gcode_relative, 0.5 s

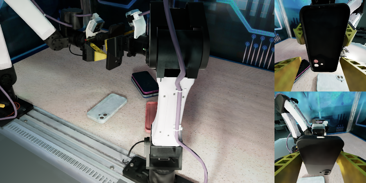R 242 -4 230, 4 100 -6, 100 -5 -9, 75. L 243 13 183, -1 -100 -6, -99 0 10, 92. Camera -371 -460 556, 70 43 -57, 53 -85 1

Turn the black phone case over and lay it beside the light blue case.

T1 G91 G1 X-7.0 Y24.8 Z-41.1 A-18.6 B14.0 C-18.2 S33.9
T2 G91 G1 X50.7 Y100.0 Z0.7 A0.0 B-0.3 C17.6 S93.0
